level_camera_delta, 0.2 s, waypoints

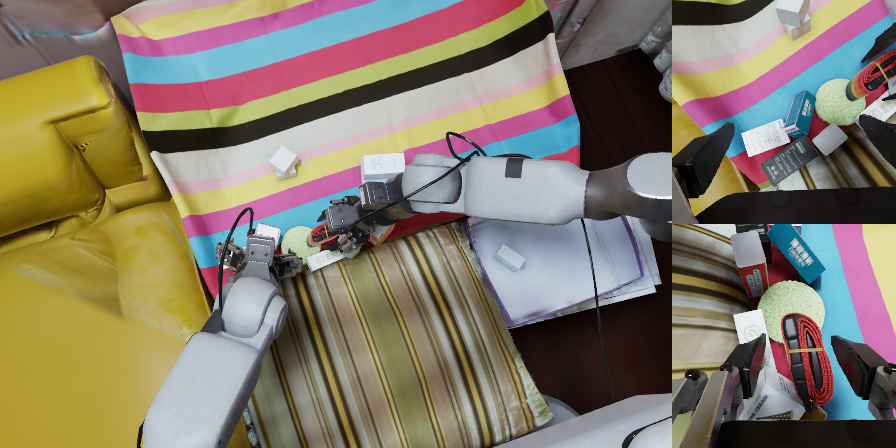R -30 1305 333, -59 80 -6, -20 -7 98, 58. L -143 1223 290, -7 86 50, 97 17 -15, 100. Camera 1363, 0 97 26, 100 0 0

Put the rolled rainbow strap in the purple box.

R497511502500500499459 L499499500500500501501
